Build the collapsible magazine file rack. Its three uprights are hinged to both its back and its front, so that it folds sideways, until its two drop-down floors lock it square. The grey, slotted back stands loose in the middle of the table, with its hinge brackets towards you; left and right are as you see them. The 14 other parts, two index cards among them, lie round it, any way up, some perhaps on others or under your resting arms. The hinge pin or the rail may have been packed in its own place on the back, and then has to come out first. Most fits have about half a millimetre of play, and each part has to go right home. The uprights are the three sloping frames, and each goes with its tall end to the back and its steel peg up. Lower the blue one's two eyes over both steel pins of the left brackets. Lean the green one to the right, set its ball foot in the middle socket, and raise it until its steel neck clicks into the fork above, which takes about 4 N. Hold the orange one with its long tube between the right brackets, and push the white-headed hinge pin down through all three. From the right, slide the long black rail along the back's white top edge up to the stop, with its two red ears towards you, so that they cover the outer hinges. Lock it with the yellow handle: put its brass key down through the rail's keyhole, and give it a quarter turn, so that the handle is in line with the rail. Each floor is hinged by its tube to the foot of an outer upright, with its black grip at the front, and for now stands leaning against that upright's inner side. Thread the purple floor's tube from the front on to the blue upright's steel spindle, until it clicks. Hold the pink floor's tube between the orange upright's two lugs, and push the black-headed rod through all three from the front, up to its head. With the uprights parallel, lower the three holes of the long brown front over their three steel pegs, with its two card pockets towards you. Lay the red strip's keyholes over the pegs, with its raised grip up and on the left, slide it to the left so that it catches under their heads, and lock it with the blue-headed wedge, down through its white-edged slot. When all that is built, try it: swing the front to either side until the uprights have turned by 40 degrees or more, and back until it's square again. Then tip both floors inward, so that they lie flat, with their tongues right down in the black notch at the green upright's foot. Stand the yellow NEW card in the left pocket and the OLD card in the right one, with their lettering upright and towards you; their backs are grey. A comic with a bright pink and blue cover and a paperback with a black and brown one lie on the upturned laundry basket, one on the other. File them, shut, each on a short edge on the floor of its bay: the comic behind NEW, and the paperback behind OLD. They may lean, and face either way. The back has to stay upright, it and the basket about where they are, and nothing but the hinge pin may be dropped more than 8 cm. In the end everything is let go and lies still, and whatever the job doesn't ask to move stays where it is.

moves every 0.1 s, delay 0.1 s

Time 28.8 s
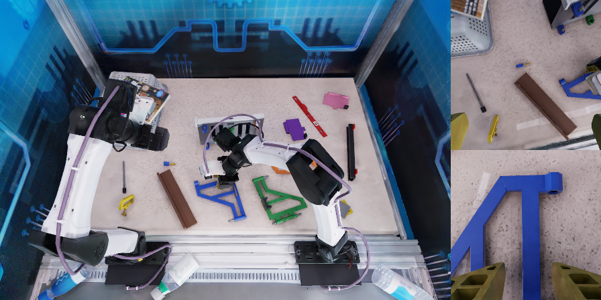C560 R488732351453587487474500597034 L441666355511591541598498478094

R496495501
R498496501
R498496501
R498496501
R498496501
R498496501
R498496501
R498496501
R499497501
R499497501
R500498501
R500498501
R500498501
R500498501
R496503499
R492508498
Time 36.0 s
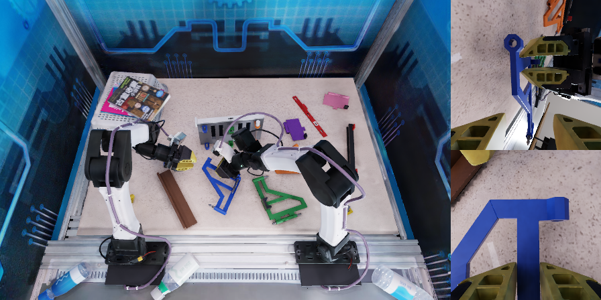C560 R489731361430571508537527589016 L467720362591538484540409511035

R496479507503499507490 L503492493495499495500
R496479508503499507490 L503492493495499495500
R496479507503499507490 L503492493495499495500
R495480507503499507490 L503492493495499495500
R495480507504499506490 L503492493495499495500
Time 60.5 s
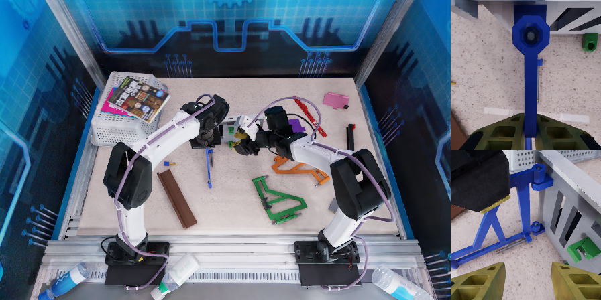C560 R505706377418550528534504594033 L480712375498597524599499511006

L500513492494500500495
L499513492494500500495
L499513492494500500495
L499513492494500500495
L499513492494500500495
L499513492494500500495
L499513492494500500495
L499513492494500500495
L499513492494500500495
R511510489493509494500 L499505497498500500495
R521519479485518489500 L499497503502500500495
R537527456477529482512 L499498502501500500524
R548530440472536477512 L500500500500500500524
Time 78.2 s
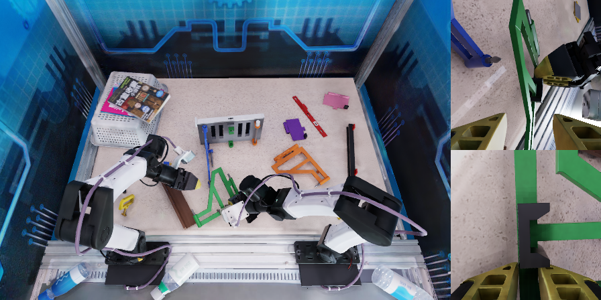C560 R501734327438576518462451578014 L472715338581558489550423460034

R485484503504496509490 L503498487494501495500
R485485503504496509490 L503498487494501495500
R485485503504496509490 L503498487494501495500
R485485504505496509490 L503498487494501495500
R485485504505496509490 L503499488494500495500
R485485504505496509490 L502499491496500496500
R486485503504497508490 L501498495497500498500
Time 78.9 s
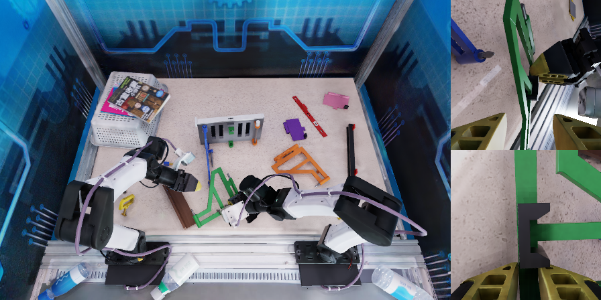C560 R501734327438576518461450578014 L473715336582555487548420463034

R486485503504497508490 L501497498
R487486503504497508490 L501498498
R487487503504497508490 L501498498
R487487503504497507490 L500498499
R488488503503498507490 L500498499
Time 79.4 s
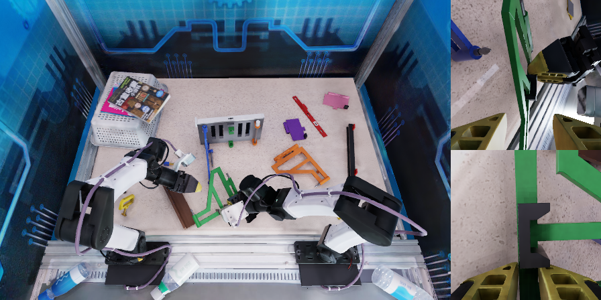C560 R501733327436575518462449577014 L473715335583555486547420463034

R489488503503498506490 L500498499
R489488503503498507490 L500498499
R489488503503498506490 L500498499
R485484504504497509490 L500498499
R482480504506496511490 L500498499
R482481504506496510490
R484482504505497509490
R490488503503498506490
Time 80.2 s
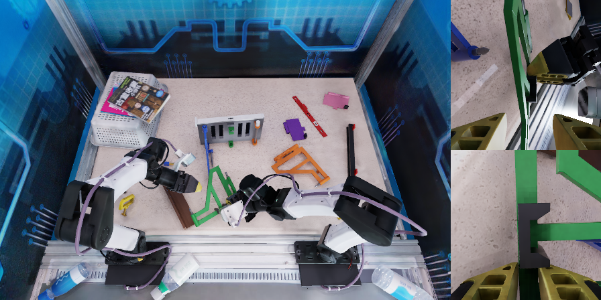C560 R499732327434573518462447576014 L473715335583554486547419464034

R494493501502499504490
R494493501502499504490
R494492501502498504490
R494493501502498504490
R493492501502498504490
R493492501502498504490
R494493501502498504490
R494493501502498504490
R493492501502499504490
R493493501502498504490
R494493501502498504490
R494493501502498504490
R493492501502498504490
R493493501502498504490
R493492501502498504490
R493492501502498504490
R493492501502498504490
R493492501502498504490
R493492501502498504490
R494493501502499504490
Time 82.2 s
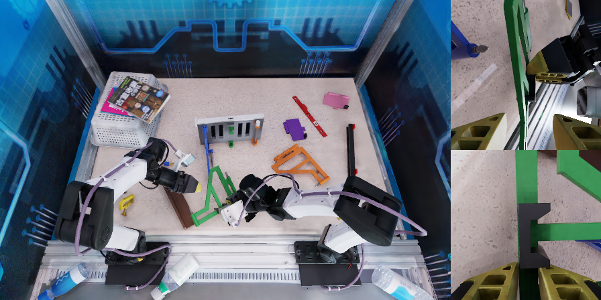C560 R499732327434573518462447576014 L473715335583554486547419465034

R494493502502499504490
R494493502502499503490
R495494502501499503490
R495494502501500503490
R496494502501500503490
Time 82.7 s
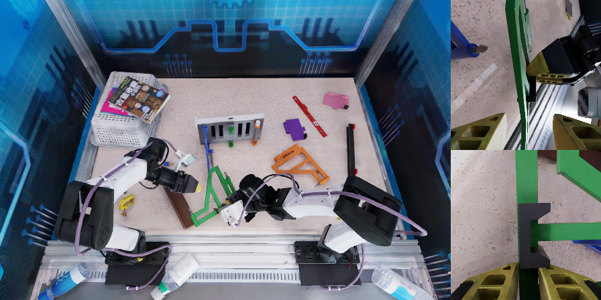C560 R499732327433573517462447576014 L473715335583554486547419465034

R496494502502500503490
R496494502502500503490 L504505499499500498500
R496495502502500503490 L508510497498499496500
R496495502 L512515496497499495500
R496495502 L514521493495499494500
R496495502 L517522494496499495500
R496495501 L519522496496499495500
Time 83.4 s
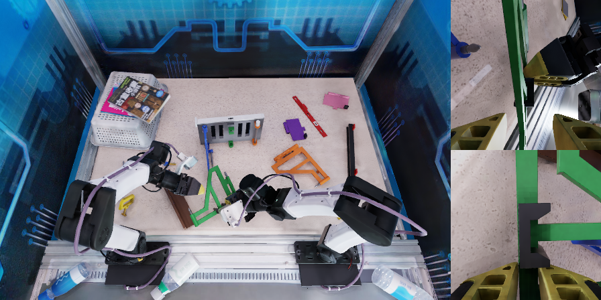C560 R499731327433572518462446575014 L477719333586549484543416468034

R497496501 L519519498498499497500
R497496501 L518516501499498498500
R498497501 L511512502
R498497501 L506511502
R498497501 L501511502
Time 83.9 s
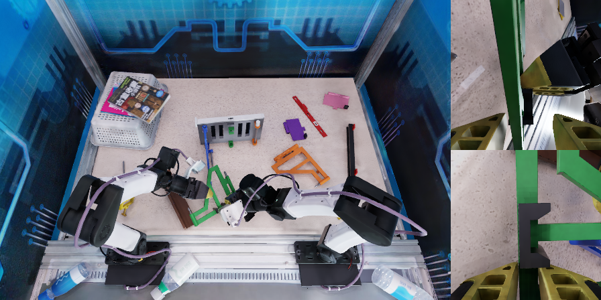C560 R498731328433572518462446575014 L482720332587546484540414468034

R498497501 L500511500
R498497501 L499512498
R498497500 L499513497
R499498500 L499513497
L499513497
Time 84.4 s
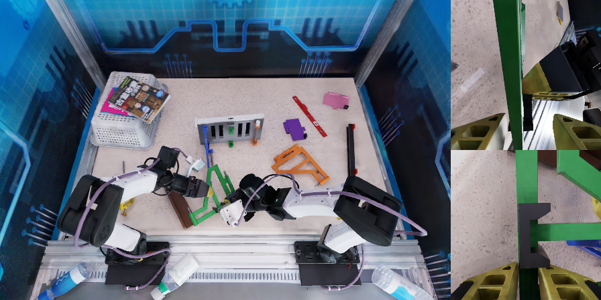C560 R498731328432571518463445575014 L483720333588546485540414468034

L499513497
L499513496
L499511497
L499508498
L499508499
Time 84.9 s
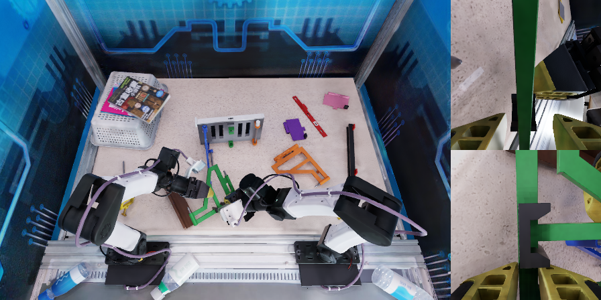C560 R498731328432571518463445575014 L483721333587546485540414469034

L499508499
L499508499
L499508499
L499508499
L499508499
L499507499
L499505499
L499503500
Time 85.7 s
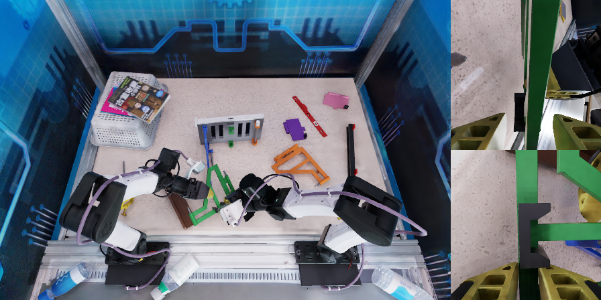C560 R498731328432571518463445575014 L483723332587546484540414470034

L499503500
L499502500
L499502500
L499502501
L499502501
L499502501
L499502500
L498500501501500502500
L497498502502500504500
L497496502503500505500
L497494503504500505500
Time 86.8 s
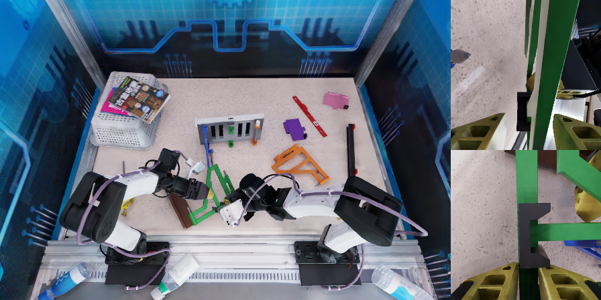C560 R498730328431570519463445575014 L482724332586548484542414471034

L498491505505500503500
L500490506506500502500
L500490506505500501500
L500491505505501501500
L501491505505501500500
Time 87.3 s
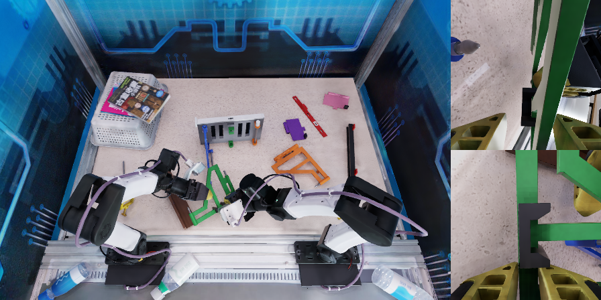C560 R498730328432570518463445575014 L481724331585551485545416471034

L501490506505501500500
L501490506505501500500
L501490506505501500500
L501490506505500500500
L501491506505500500500
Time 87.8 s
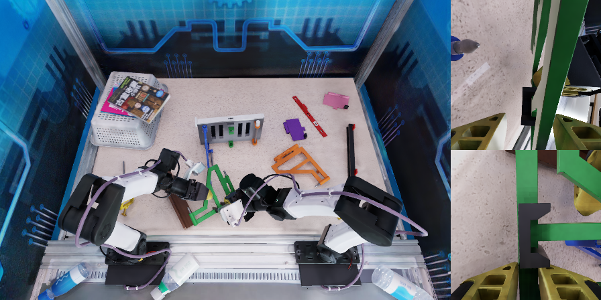C560 R498730328432570519463445575014 L481724332585551485545416470034

L501490506505500500500
L501490505504500500500
L501490505504500500500
L501490505504501499500
L501491505504501499500
L501491505504500500500
L501490505504500500500
L501491505504500500500
L501491505504500499500
L501491505504500499500
L501491505504500499500
L501491505504500499500
L501491505504500499500
L501491505504500500500
L501493504
L501496503
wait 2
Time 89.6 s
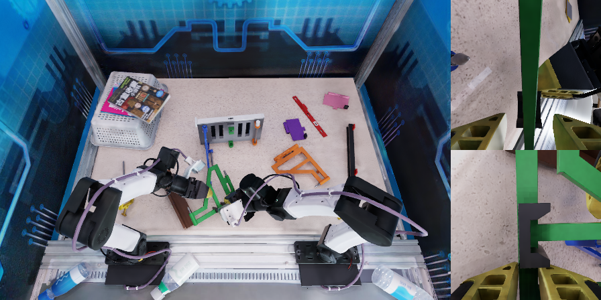C560 R498730328432571519463445575014 L482722333585551487545417467034

hold
L500500500500501501466
L500500500500501500466
L500500500500501500486
L500500500500500500495
L500500500500500500495
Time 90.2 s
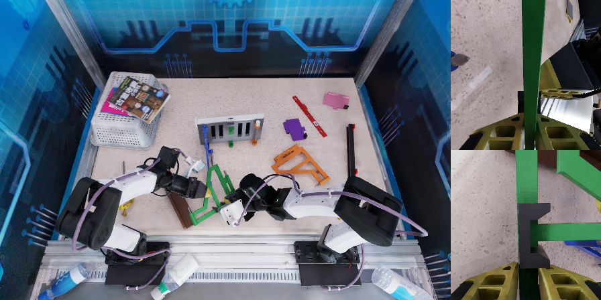C560 R498730328432570519463445575014 L482721333585551487545417467006

L500500500500500500495
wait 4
R500500500499500500519
R500500500499500500519
R500500499499500500516
hold
R501502498
R501502498
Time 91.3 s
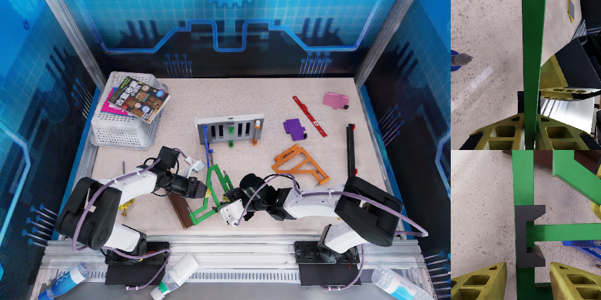C560 R498730328431570519464444574031 L482722333584552487546418467006

R501503498
R501503498
R512499493497499496500
R524496488496498494500
R530487483494496496500
R534486480493494497500
R533488496488496504500
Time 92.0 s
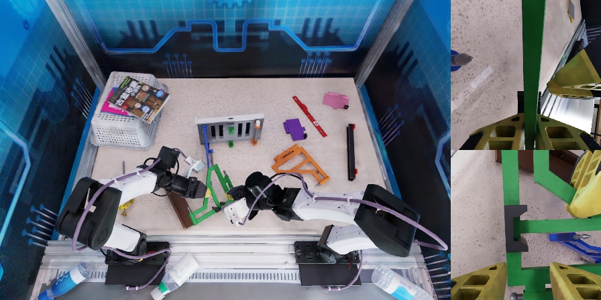C560 R502720328427565521467440573031 L482722333584552487546418467006

R531489513485498511500
R532493532481502516500 L502498508502494511495
R530491538480502521500 L503496517504487522495
R530491545478503525500 L509490533512481533495
R531490552478503529500 L512487547518475539495
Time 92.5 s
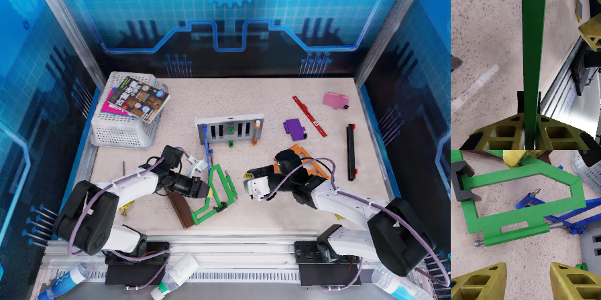C560 R518716346419553523491449585031 L485719334577563492557426465006

R532487560479505530500 L514488554523472542495
R533484566481506531500 L511491556525469542496
R529488558483505527500 L508498557526468544496
R526494549485503523500 L504503558527467546496
R517497531487500517500 L503503556528467546496
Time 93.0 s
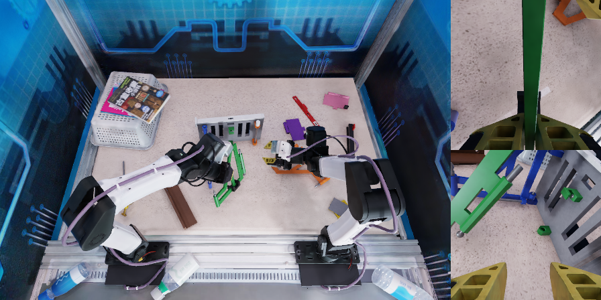C560 R534715373411533531521469593031 L501711349542587527588468464006

R512499521489499513500 L501501554530469545496
R505500509491497510500 L497500549530470543496
R501502502492497507500 L494499545530472542496
R499504498493496505500 L489501541529473539496
R499505497494497504500 L486503538528475537496
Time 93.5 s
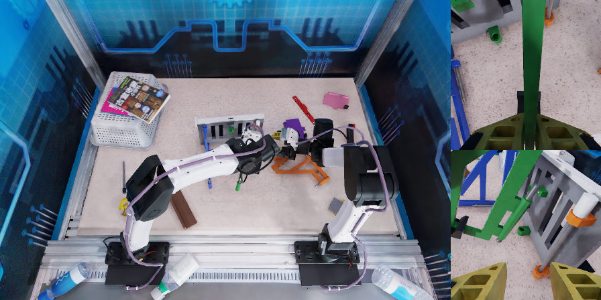C560 R537714379409526531525475594031 L515714364494583555598516487006

R499505497494497504500 L480511531524479530496
R499506497494497504500 L478517525520483524496
R499507497493497504500 L474516515515489515496
R499507497493497503500 L476512511512494507496
R499508496493497503500 L479504509511496505496
